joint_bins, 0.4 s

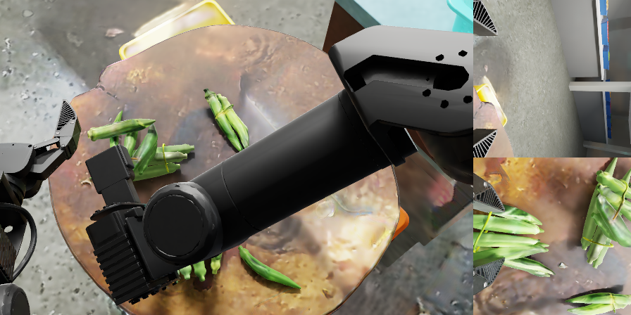R joints -89 -5 118 -99 -157 -1 -77, 363 31 182, 25 -22 -94, 18 -95 27, 60. L joints -1 10 -1 -118 8 41 -7, 580 214 294, 94 -17 -29, -18 -98 0, 108. Camera 148 11 957, 39 -9 -92, -21 -98 0

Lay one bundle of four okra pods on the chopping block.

126 127 126 126 126 129 126 125 128 128 128 128 128 128 128 255
